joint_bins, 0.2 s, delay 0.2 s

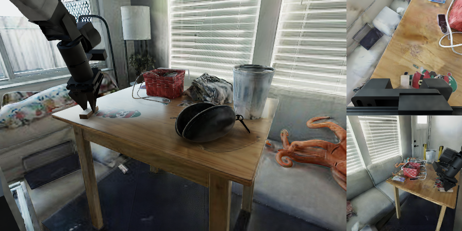R joints 27 100 58 -25 -6 -15, 305 162 18, 30 28 -91, 68 -74 0, 21. Camera 105 -440 244, 62 67 -40, 73 -68 -1

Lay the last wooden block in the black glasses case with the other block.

128 127 129 126 128 128 0
